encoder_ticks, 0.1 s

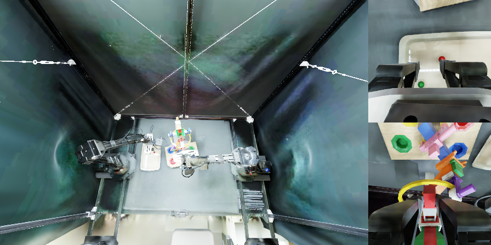R joints 6 17 -20 -29 89 -96, 63 2 245, 49 10 -87, -20 98 0, 13. L joints 35 -13 50 -12 42 44, 136 237 62, -1 -25 -97, -100 1 1, 29. Camera -218 19 1240, 44 -2 -90, 1 -100 2
2111,2245,1815,1717,3061,958,13,2451,1904,2617,1908,2521,2545,29

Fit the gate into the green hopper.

2105,2249,1808,1717,3064,948,0,2451,1904,2617,1908,2521,2545,30
